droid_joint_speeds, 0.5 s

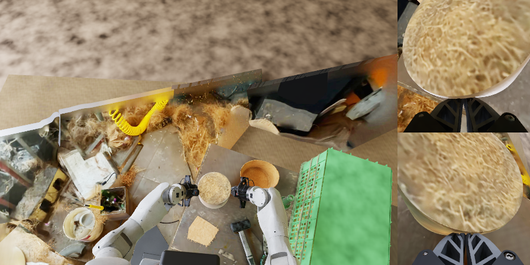R joints -77 -65 70 -63 -36 -17 50, 426 -175 120, 28 52 -81, 94 2 35, 0. L joints 73 -72 -45 -66 29 9 -35, 424 7 109, 33 -49 -80, -93 -4 -36, 0. Camera 59 -8 1447, 46 2 -89, 8 -100 2

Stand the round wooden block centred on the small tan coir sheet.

[-0.40, 0.10, 0.04, -0.45, 0.00, 0.14, -0.08, 1.00, 0.29, 0.20, 0.00, -0.40, 0.02, 0.12, 0.05, 1.00]
